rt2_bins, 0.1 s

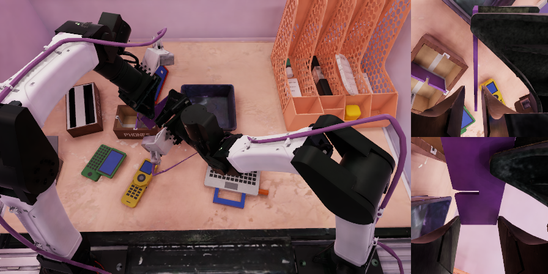R 396 91 134, 74 61 -30, 12 33 94, 47. L 364 159 139, 6 -50 -87, -74 -61 30, 22. Camera -24 18 701, 48 -1 -88, -1 -100 0

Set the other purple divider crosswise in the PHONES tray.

0 128 128 128 128 128 128 253 128 128 128 127 128 128 255
